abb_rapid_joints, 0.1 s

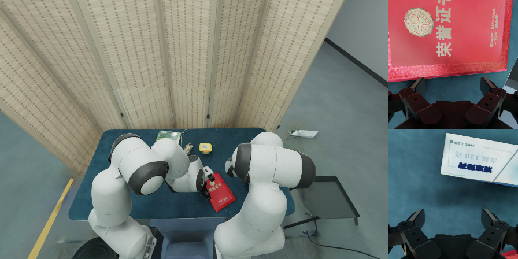R joints 8 11 -20 -155 -9 167 29, 403 -353 49, 2 -11 -99, -98 -21 0, 85. L joints -29 18 -20 -147 -47 162 8, 260 -98 24, -22 -26 -94, -80 -51 33, 85. Camera -112 -48 1077, 65 3 -76, 6 -100 0
T_ROB_R: MoveAbsJ [7.8,10.6,-20.2,-154.5,-8.8,166.9,29.0], vmax, fine, tool0;
T_ROB_R: g_MoveTo 84.8;
T_ROB_L: MoveAbsJ [-29.2,18.4,-20.4,-146.9,-46.8,161.5,7.7], vmax, fine, tool0;
T_ROB_L: g_MoveTo 84.9;

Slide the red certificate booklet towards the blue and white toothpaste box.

T_ROB_R: g_MoveTo 84.7;
T_ROB_L: MoveAbsJ [-30.3,22.1,-16.9,-142.1,-40.3,158.0,5.6], vmax, fine, tool0;
T_ROB_L: g_MoveTo 85.0;
